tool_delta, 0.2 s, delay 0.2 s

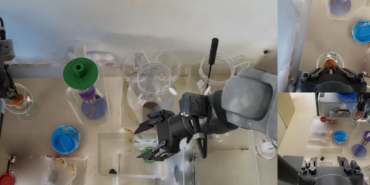R 0 748 196, -62 79 -6, -11 0 99, 57. L -336 844 355, 4 100 0, 23 -1 -97, 9. Camera 962, 0 92 40, 100 0 0

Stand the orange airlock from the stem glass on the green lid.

R510507501503503500501 L500500492501500500491
